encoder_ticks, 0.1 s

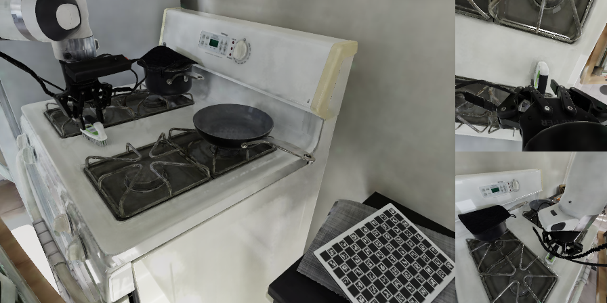R joints 32 -3 2 -148 0 145 -59, 369 248 53, -1 1 -100, -100 -3 1, 48. Camera 62 -462 403, 66 53 -53, 64 -77 4
2414,2016,2066,369,2050,3700,1380,48

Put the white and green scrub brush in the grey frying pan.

2414,2019,2064,372,2043,3700,1383,48
